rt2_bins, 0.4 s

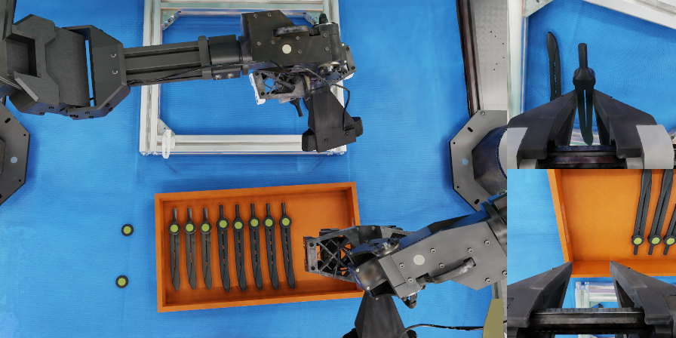R -143 -152 125, 13 -1 -99, -6 100 -1, 38. L 117 -77 88, 15 8 -99, -32 95 3, 12. Camera -162 16 787, 19 -4 -98, 1 -100 4

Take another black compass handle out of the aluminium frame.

0 128 128 128 128 128 128 105 114 136 127 128 128 188 255
